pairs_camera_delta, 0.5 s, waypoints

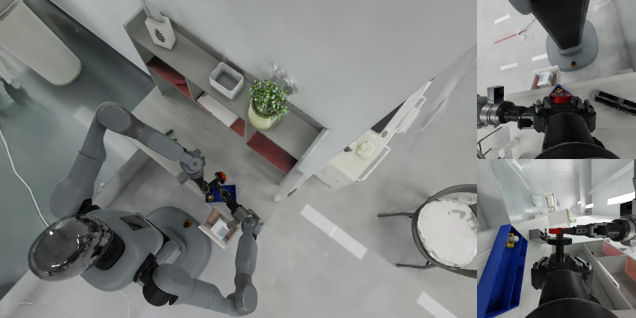R -125 122 1500, -64 -72 26, 6 -39 -92, 22. L -179 157 1477, 7 51 86, -64 -63 43, 60. Camera 1611, 0 -25 -97

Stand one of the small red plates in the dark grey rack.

R: position x=+0 y=+0 z=+0 grip=-22 | L: position x=-54 y=-27 z=+8 rotation rx=+7.1 ry=+1.2 rz=+8.7 grip=-41
